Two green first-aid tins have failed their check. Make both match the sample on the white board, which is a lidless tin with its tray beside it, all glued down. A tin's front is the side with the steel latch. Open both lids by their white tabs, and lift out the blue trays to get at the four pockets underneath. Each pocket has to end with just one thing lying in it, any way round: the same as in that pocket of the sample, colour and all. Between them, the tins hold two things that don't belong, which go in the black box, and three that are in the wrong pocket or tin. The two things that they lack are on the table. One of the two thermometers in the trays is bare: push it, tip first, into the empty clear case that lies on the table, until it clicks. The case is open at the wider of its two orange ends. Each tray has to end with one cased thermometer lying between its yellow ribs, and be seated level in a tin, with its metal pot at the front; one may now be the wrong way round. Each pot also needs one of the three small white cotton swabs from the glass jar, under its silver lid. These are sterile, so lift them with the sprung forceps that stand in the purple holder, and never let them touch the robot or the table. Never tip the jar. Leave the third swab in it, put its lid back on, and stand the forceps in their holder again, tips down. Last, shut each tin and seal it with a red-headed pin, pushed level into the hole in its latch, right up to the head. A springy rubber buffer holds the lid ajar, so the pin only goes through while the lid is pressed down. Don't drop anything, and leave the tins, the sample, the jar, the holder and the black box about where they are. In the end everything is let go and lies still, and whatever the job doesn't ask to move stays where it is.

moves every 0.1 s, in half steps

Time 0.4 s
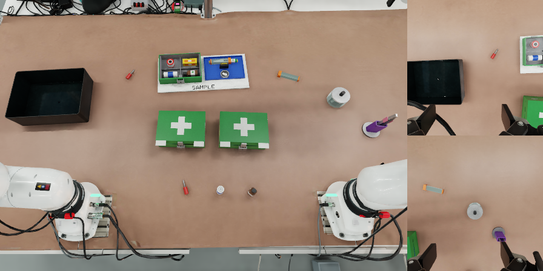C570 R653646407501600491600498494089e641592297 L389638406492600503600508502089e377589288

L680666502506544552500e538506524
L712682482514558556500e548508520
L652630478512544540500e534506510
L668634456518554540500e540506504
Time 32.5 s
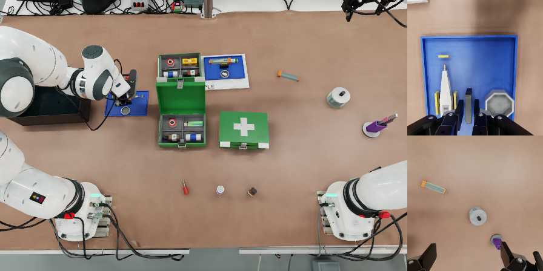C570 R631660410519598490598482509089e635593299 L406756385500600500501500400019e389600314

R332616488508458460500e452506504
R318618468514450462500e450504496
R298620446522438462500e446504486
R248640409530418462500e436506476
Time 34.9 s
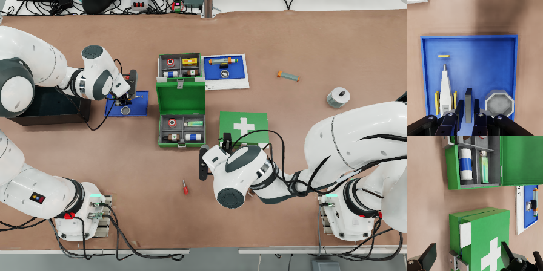C570 R520731323503577564503436576089e603597284 L406756385500600500501500400019e389600314

R506502502
R506502502
R506512508500500502467
R506520516500500502467
R506530524500500500467
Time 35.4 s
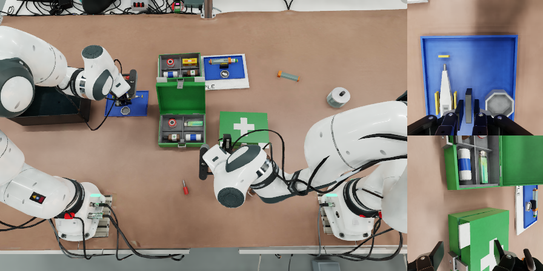C570 R520731324503576565503435576065e603597284 L406756385500600500501500400019e389600314

R504538528498500500483
R504542528
R500540526
R498536526
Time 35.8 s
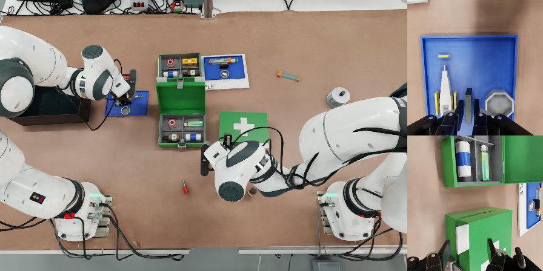C570 R521735327504577564503436577055e601599286 L406756385500600500501500400019e389600314

R494532524
R492530524
R490528524
R490528524
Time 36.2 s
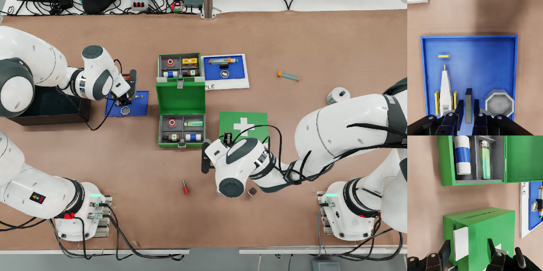C570 R522739330504577564503436577055e599600288 L406756385500600500501500400019e389600314

R490528524
R490518520
R490506518
R490494514
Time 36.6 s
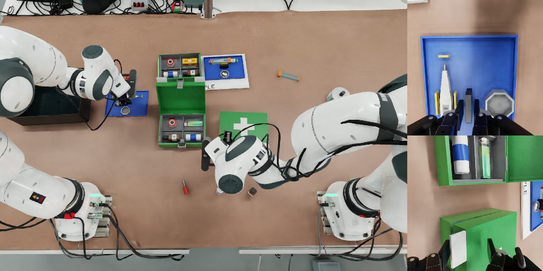C570 R522741333504577564503436577055e598601289 L406756385500600500501500400019e389600314

R490486514
R492480514
R496472514
R498462514
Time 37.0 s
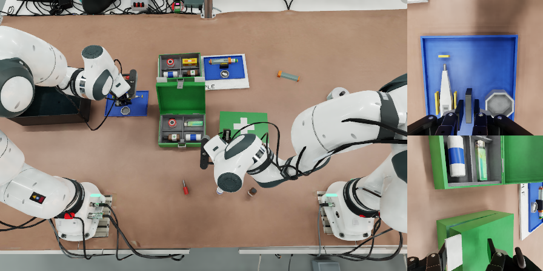C570 R521740334504577564504436577055e598601290 L406756385500600500501500400019e389600314

R500452516498498500500
R502438520496498500500
R504428524
R508420530494500500500
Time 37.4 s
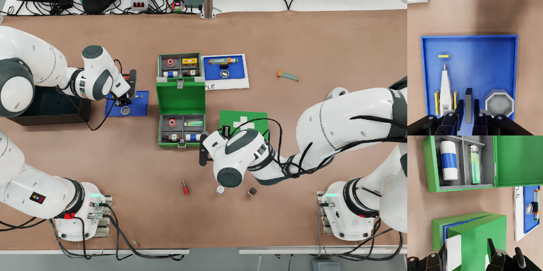C570 R519735336503577563504437577055e601599289 L406756385500600500501500400019e389600314

R510416532494500500500
R514414542492500500500
R514414548492500500500
R516414560490500500500
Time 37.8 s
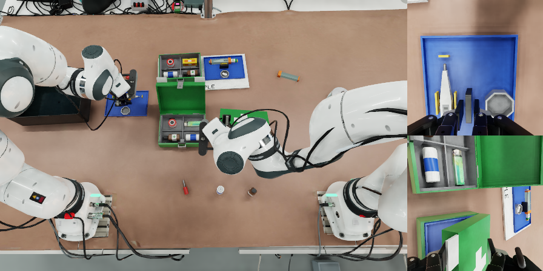C570 R519724343503579561504439579055e608596288 L406756385500600500501500400019e389600314

R516416570486500500500
R514424582478498500500
R512432590472498500500
R512444600468498502500
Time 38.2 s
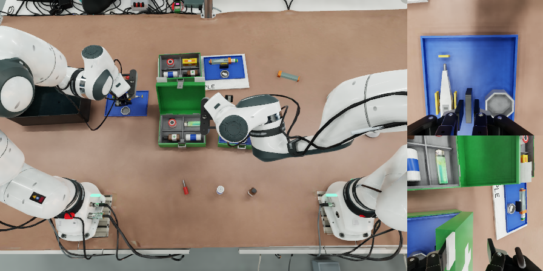C570 R521714354503585552504448585055e614594288 L406756385500600500501500400019e389600314

R510456604466500502500
R506472602464500502500
R500484600464498502500
R492502596464498502500
